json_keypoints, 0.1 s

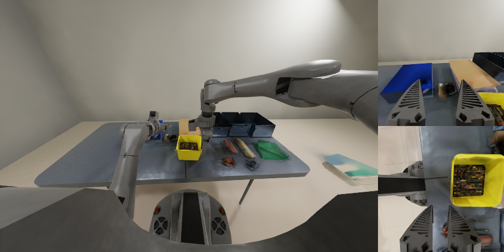R 270 -71 152, 0 0 -100, 100 -2 0, 48. L 465 219 210, 90 -3 -44, -2 -100 1, 119. Base. Camera -242 27 619, 87 -1 -50, 0 -100 2
{"right": {"points": [269.5, -70.6, 272.4, 236.0, -70.1, 152.2, 303.9, -71.7, 152.5]}, "left": {"points": [357.8, 222.4, 263.6, 463.6, 149.8, 211.1, 467.1, 288.5, 209.7]}, "base": [0.0, 0.0, 0.000]}

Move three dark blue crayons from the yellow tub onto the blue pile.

{"right": {"points": [269.5, -70.7, 272.4, 236.2, -70.2, 152.3, 304.0, -71.7, 152.6]}, "left": {"points": [357.9, 222.4, 263.7, 463.8, 150.0, 211.2, 467.2, 288.5, 209.9]}, "base": [8.8, 4.8, -0.002]}
